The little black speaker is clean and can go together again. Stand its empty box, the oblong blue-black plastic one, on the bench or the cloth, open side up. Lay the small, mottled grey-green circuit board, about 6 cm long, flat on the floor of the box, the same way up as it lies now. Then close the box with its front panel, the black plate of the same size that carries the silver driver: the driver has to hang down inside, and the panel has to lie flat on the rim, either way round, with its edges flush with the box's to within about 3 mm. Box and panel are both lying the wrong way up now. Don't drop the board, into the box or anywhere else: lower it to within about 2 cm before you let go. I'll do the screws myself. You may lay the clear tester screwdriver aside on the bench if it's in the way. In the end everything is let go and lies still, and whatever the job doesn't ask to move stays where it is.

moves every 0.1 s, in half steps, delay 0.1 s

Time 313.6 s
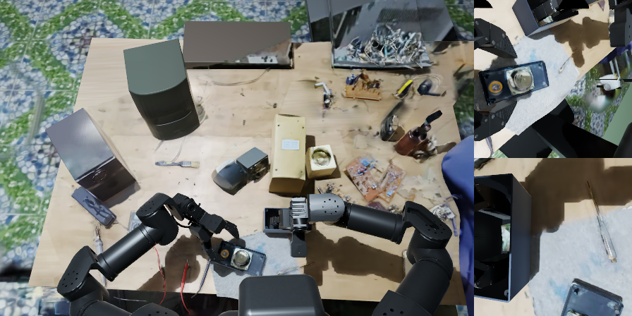C567 R537824316501599514400500500066e616737280 L488806290552578466445500416078e395746253

hold
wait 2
R500476500
R500452500
R498418504
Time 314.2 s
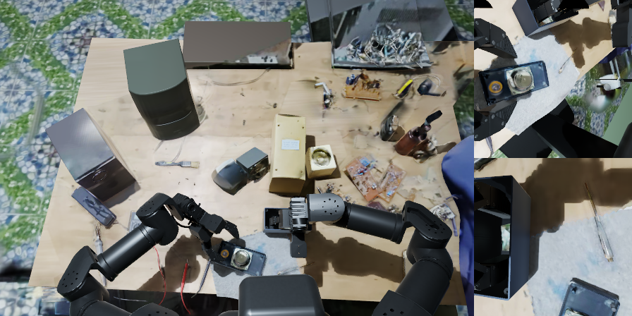C567 R537822315501599514400501500068e616736280 L488806290552578466445500416078e395746253

R499400506
R497388510
R496386511
R497428510
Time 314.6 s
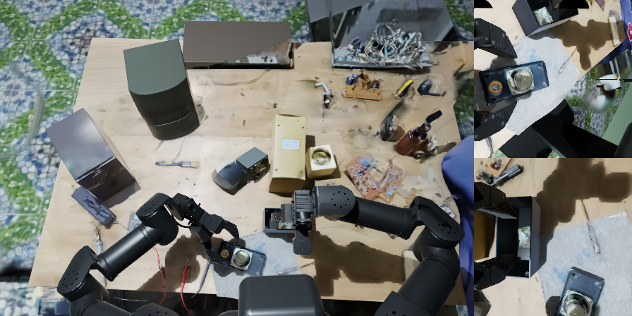C567 R537803315501599513400501500068e618730281 L488806290552578466445500416078e395746253

R499472508
hold
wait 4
L517524489
L531546478499502498500
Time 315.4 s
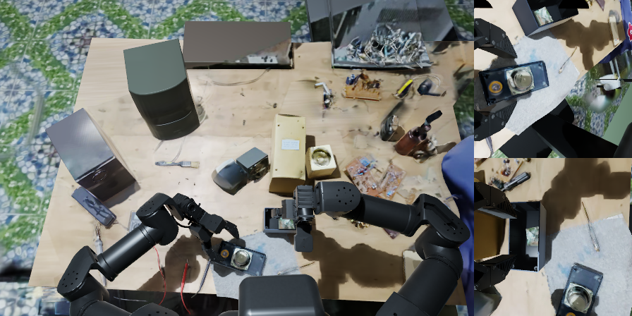C567 R536797316501599514400501500068e619727282 L488807290552578466445500416078e396747253

L526540475
L519532483
L520532487
L519530483
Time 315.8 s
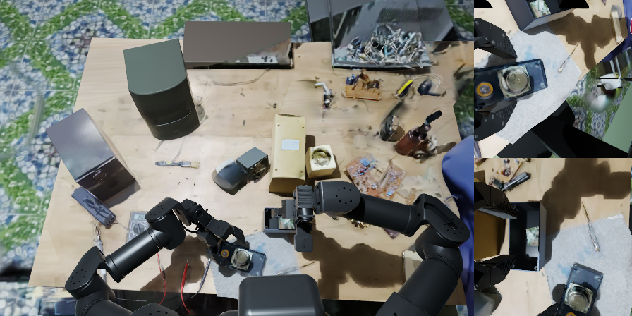C567 R536797316501599514400501500068e619727282 L493814287552578465444501417078e398751253

L512526486
L507514492498500501460
L502506496498500501460
L500502500500500500460
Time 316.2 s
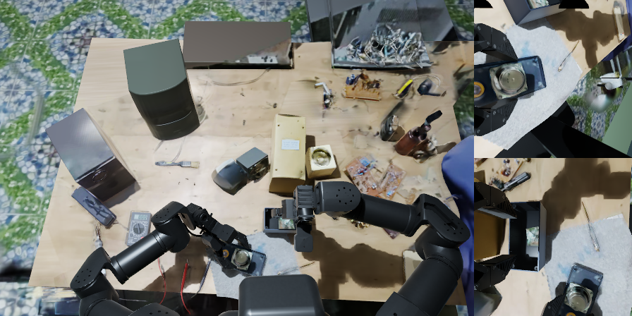C567 R536797316501599514400501500068e619727282 L496817284552578465444500417061e400753253

L498502501500500500460
L500502500500500500460
L500502500500500500460
L498502501500500500460
